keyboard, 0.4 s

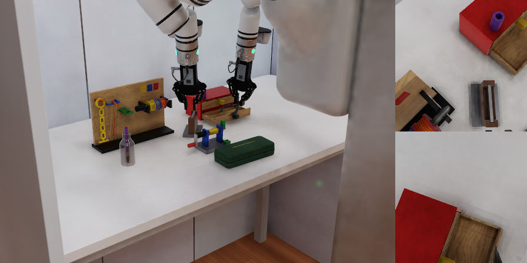R 128 510 1455, -7 99 11, 85 12 -51, 14. L -20 474 1320, 3 97 25, 99 0 -13, 17. Camera 578, 0 39 92, 100 0 0

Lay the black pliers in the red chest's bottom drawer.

R> a4 r5 w16 e12 j2 x14 L> x1
